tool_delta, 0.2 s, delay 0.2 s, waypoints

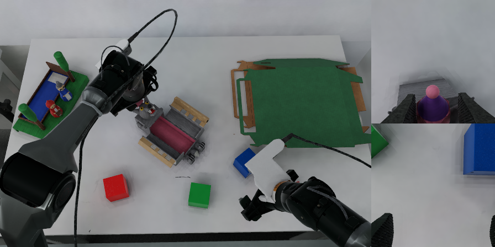R 152 761 175, -24 93 29, 77 0 64, 75. L -134 742 411, -3 97 23, 66 -15 73, 35. Camera 850, -1 91 42, 100 1 0

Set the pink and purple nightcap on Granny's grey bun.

R500499500499500499501 L500497502501500500465
